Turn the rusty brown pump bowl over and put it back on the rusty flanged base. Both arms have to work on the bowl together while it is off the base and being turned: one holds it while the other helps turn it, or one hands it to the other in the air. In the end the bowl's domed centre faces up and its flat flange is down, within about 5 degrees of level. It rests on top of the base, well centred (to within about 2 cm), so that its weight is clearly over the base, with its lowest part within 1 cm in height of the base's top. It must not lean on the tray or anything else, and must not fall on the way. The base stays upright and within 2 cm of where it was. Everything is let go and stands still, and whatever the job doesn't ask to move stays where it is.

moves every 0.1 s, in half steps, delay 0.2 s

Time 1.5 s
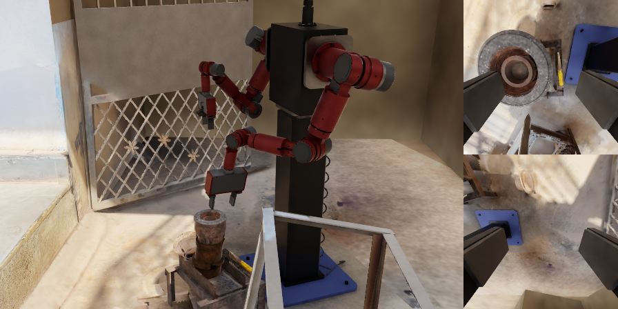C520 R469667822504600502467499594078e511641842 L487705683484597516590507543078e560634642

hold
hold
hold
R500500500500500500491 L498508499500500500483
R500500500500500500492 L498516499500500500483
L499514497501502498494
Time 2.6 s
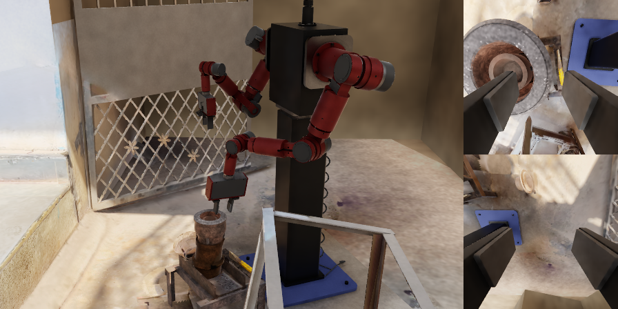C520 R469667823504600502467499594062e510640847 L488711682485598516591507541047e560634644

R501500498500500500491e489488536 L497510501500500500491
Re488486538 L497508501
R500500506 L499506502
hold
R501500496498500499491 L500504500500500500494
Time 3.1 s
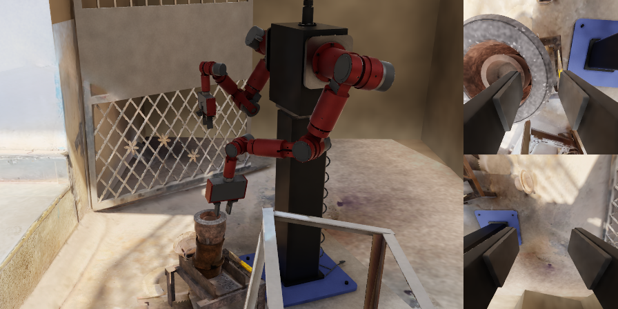C520 R469667823503600503467499594054e509639850 L487713683486598517591506542038e559634645

R501500498500500500491 L500506500500500500494
Re492490523 L497504501
Re492490523 L497504501
R501500504 L499504502
hold
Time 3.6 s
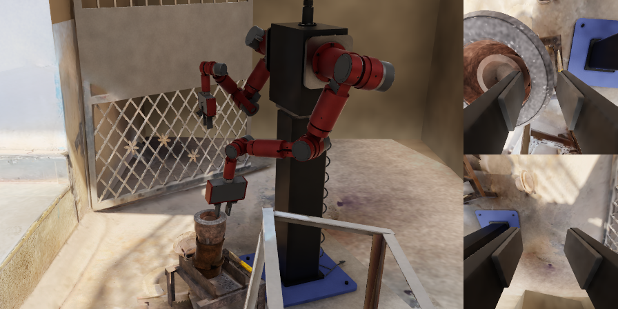C520 R469667822504600502467499594045e508638853 L487715683486598517591506542034e559634645

R501500498498500499491 L500502500
R501500498498500499491 L498504499
L497504501
L499502502
L500504500499502502495
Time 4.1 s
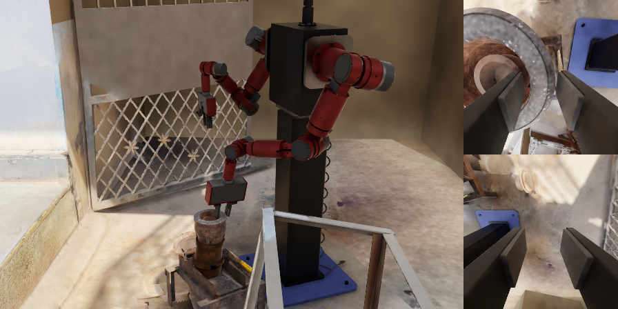C520 R469667822504600502467499594037e508637854 L487716683486598517591506542034e559633646

L500504500500502500495
L500504500
hold
Re495494509 L499502502
Re495494509
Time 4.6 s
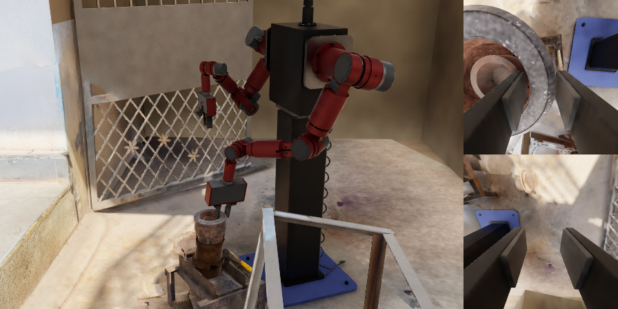C520 R469667822504600502467499594037e508637854 L487717683486598517591506541030e558633646

hold
hold
hold
hold
hold
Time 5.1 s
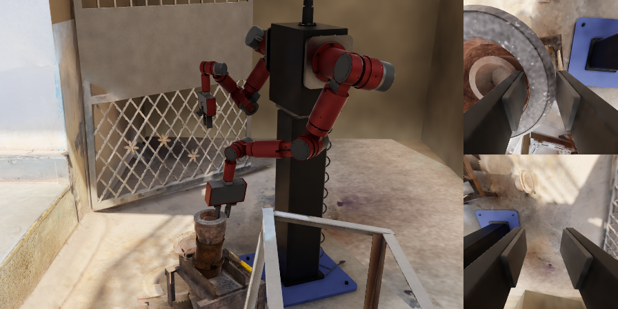C520 R469667822504600502467499594037e508637855 L487717683486598517591506541030e558633646

hold
L500500500499500502494
L500500500499500502494
hold
hold
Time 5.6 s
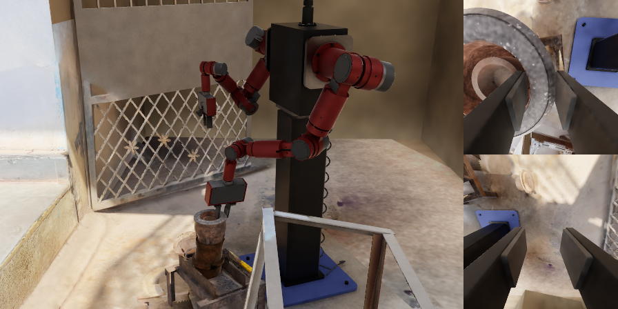C520 R469667822504600502467500594037e508637855 L487717684485597517591507541026e558633646

hold
hold
L500500500500498500475
L500500500500498500475
L500500500500500500476
L500500500500500500476
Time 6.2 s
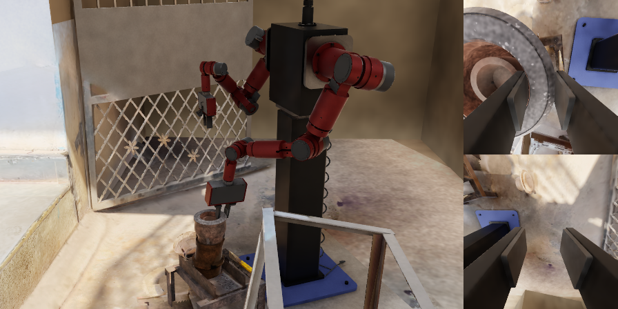C520 R469667822504600502467500594037e508637855 L487717684485597517591507541025e559633646

L500500500500500500476
L500496500
L500490500
L498482499
L497476501
L497474501
L497472501
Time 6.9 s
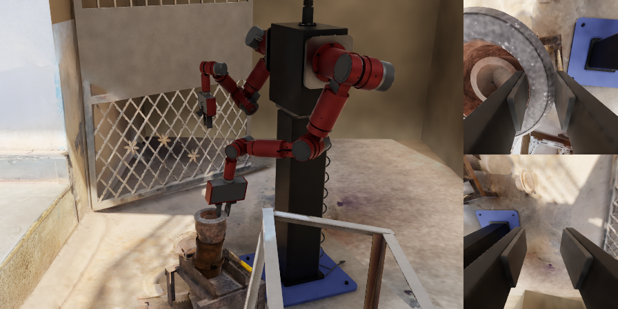C520 R469667822504600502467500594037e508637855 L487714683486598516591506542025e559634646

L496482501
L495494502
L497496501
L497496501
hold
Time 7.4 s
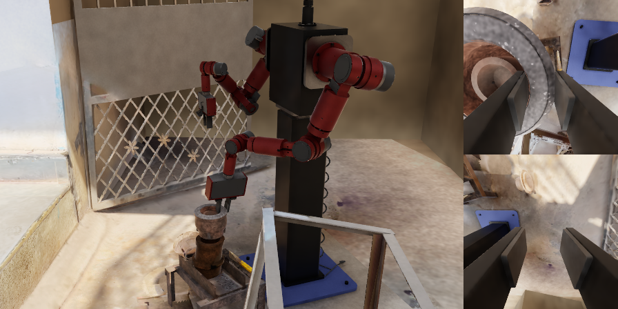C520 R469667822504600502467500594037e508637855 L487710683486598516591506542025e559634645

hold
L500496511505496498490e499500502
L509488535519486494490e506504506
L513474566538472488490e517510512
L515458590555458482490e522512521
L510434603568448477490e529516525
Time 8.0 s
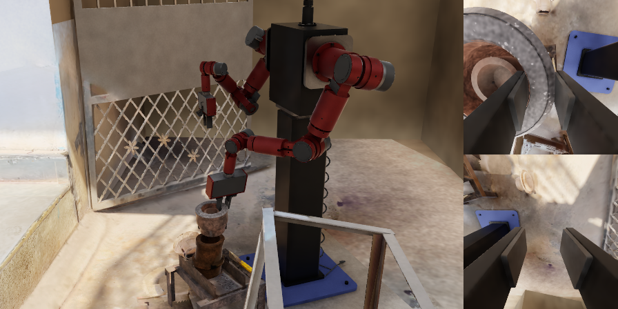C520 R469667822504600502467500594037e508637855 L488708689487596526587498550025e561635646

L500408600575444474490e534516529
L487384584583442470490e537514532
L472368560585442469490e538512535
L463360527585442471490e540510538
L460360492582446472490e540508536
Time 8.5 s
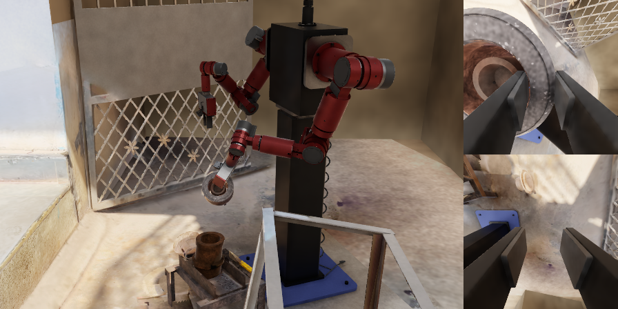C520 R469667822504600502467500594037e508637855 L488684713480561577546437562025e569638653

L464372464575454476490e537504534
L470390447566462483490e531502532
L478412441554468485490e527500527
L487438448540476489490e520500520
L494464470523488495490e513500511
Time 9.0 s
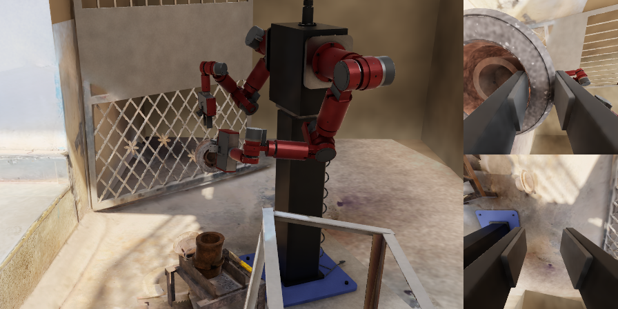C520 R469667822504600502467500594037e508637855 L478650707450508586507401513025e579640662

L500488489507496498490e503500503
hold
hold
hold
hold
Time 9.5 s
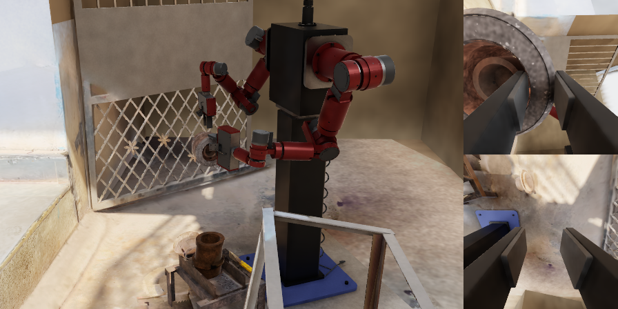C520 R469667822504600502467499594037e508637855 L477643701442498582503400500025e581640664

R501500498e499500497
R501504492498504499500e501500498
R503506484495510496500e501502496
R506508477493512495500e502504494
R505510468489516496500e505504493
R509514463487520493500e507506492
R512514455486524491500e506506489
R513514447485528488500e507506487
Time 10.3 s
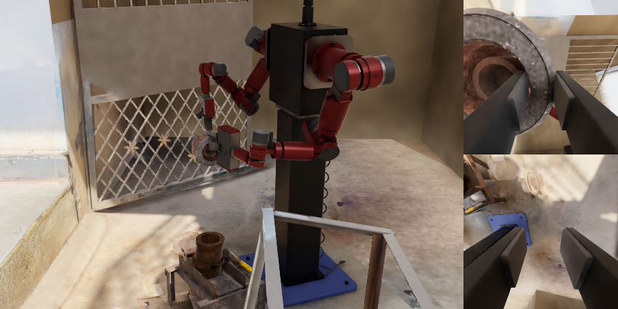C520 R470669816507600494479507597037e509638854 L477643701443498582503400500025e581640664

R514512443484530486500e507506487
R518510438481532483500e509508486
R520510433480536480500e512508485
R519508428481538476500e512508485
R520504426480540472500e510508483
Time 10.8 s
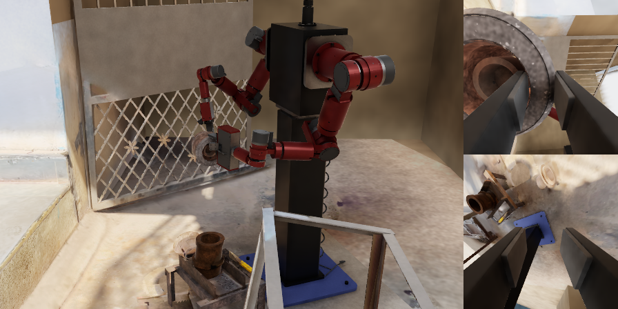C520 R474672800515595474511524596037e511639851 L477643701443498582503400500025e581640664

R521498425482542468500e512508483
R522494421481544464500e513508481
R522490421482546462500e517508483
R520486420483546458500e517508483
R517480421483544453500e516508480
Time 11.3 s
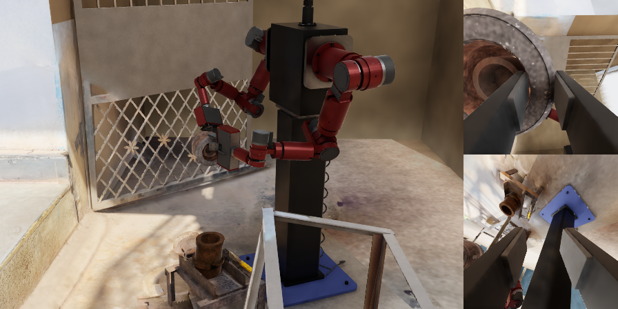C520 R479672779526582448557530576036e514641846 L477643701443498582503400500025e581640664

R516476425481544451500e517508481
R514472426483542447500e519508481
R510470431486540444500e516506480
R503466433487540442500e516506480
R501464437485538440500e517506481
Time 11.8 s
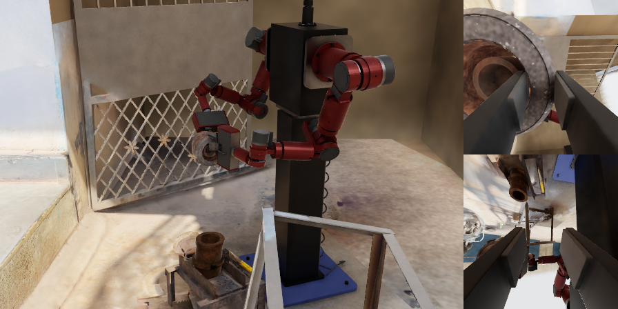C520 R483665758531557424592502539036e518643841 L477643701443498582503400500025e581640664

R497464444486536438500e517506481
R493466449487532436500e517504483
R489466454486528438500e515504482
R487468459488528438500e517504483
R484470462488526438500e519504483
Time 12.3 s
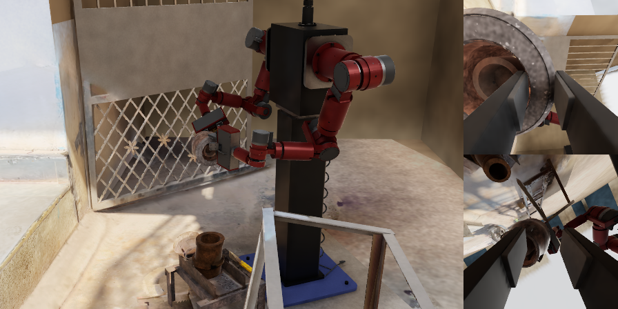C520 R481655742526527407585448509036e523645836 L477643701443498582503400500025e581640664

R482472468487522440500e514502484
R480476474489518443500e514502486
R480480478487516447500e514502486
R481482481488514451500e514502486
R480486484489512454500e513502488
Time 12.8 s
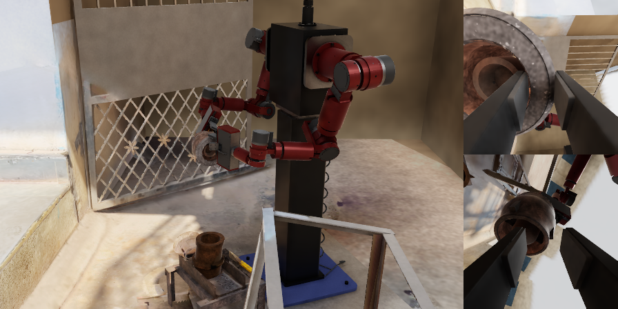C520 R476647733513504401543410502036e527645832 L477643701443498582503400500025e581640664

R481490487491512459500e510500489
R484492490491508465500e510500491
R488494492491506471500e507500492
R487496493494506476500e506500496
R493498495497504484500e505500498
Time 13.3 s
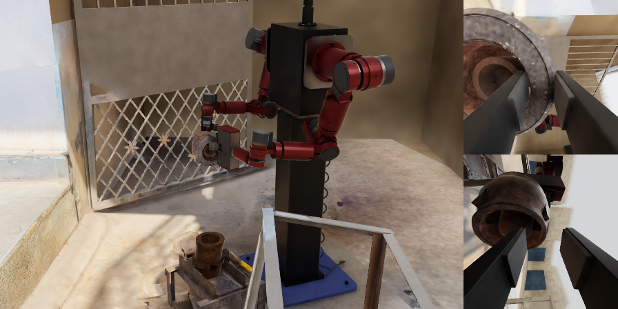C520 R470644729501491400505401509036e529646830 L477643701443498582503400500025e581640664

R497500497499502491500e503500497
Re501500498
hold
hold
hold
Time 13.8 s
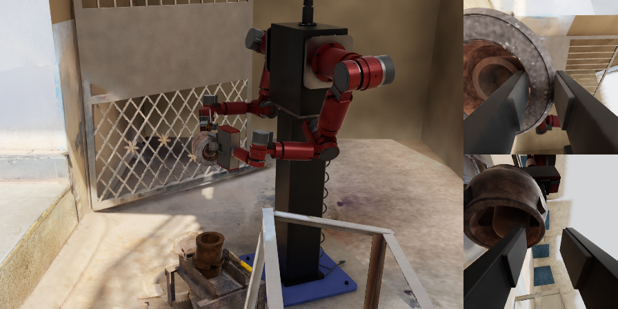C520 R469643728498489401495401511036e530646829 L477643701443498582503400500025e581640664

hold
R501498492500500500490
R502498484500502500490
R501498485
R500500487500500500495
R498500487500502500495
R499498485
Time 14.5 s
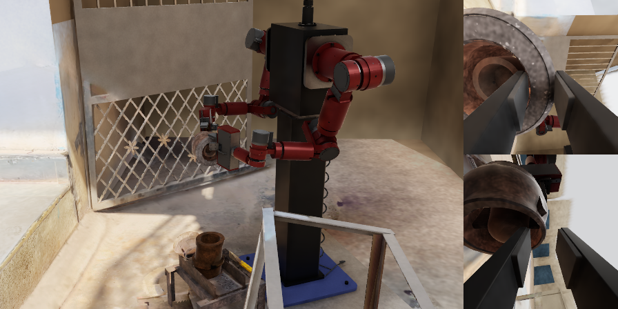C520 R469643726497489401495401511026e531645827 L477643701443498582503400500025e581640664

R502498488
R501498492
R499498491
R500498489
R501498492
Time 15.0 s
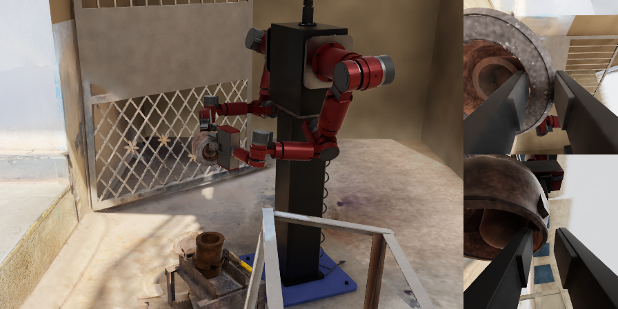C520 R469643723496489401495401511023e530645825 L477643701443498582503400500025e581640664

R500498494
R500498494
R500498494
R500500494
R499500496
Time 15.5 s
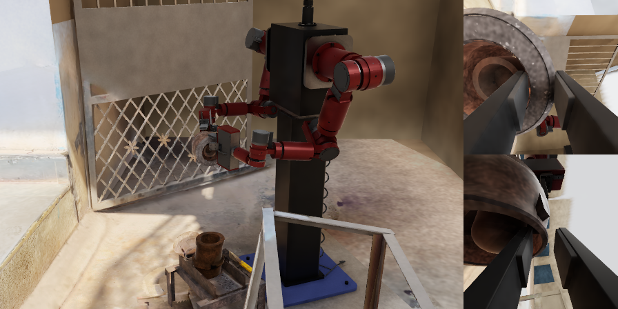C520 R469643721496489401495401511023e530645824 L477643701443498582503400500025e581640664

R499498496
R500498494
R499500496
R499500497499500502494
R499498496499500502494
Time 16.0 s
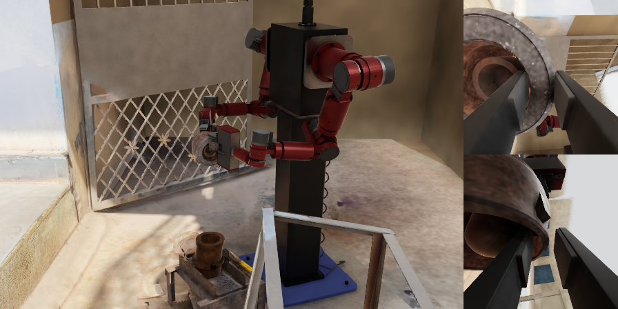C520 R469643720496489401495401511023e530645823 L477643701443498582503400500025e581640664

R499498496
R499498496
R499500496
R499500496
R499498496
